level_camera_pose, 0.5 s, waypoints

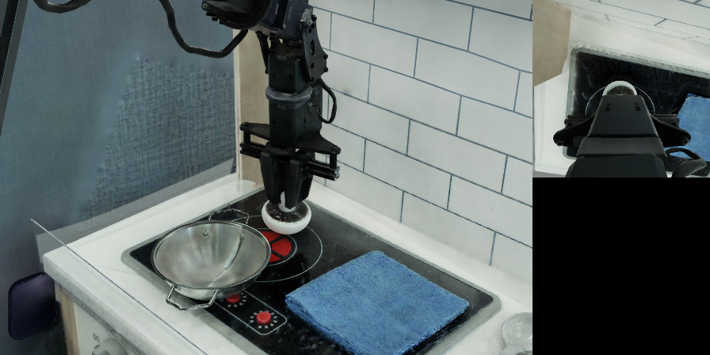R 20 359 630, 1 100 0, 82 -1 -57, 13. Camera 405, 0 48 88, 100 0 0
R505590408501600500582499443013

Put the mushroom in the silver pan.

R504581406501600500582499443005
